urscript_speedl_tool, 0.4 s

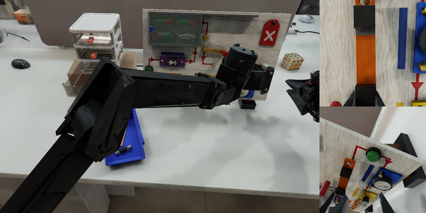R 374 336 456, -33 23 91, 45 89 -6, 33. L 223 321 531, 35 24 91, -2 97 -25, 20. Camera 483, 1 67 74, 100 -1 0

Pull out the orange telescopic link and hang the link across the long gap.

speedl(in_tool([0.000, 0.000, 0.000, 0.00, 0.00, 0.00]), a=5) # right
rq_move(157) # right
speedl(in_tool([-0.004, -0.001, 0.017, -0.01, 0.00, 0.00]), a=5) # left
rq_move(232) # left
